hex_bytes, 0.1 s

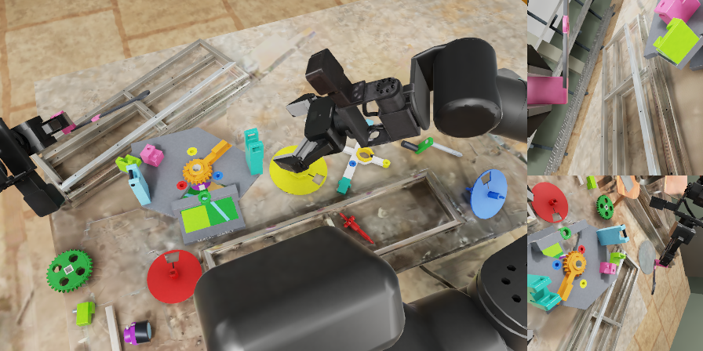R 24 550 410, -80 57 18, 22 0 98, 106. L -410 609 489, 10 56 82, -90 40 -17, 27. Camera 877, 0 86 52, 100 0 0

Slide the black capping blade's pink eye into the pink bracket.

80080080080080080000180E7B584C86F7A98B9FFF
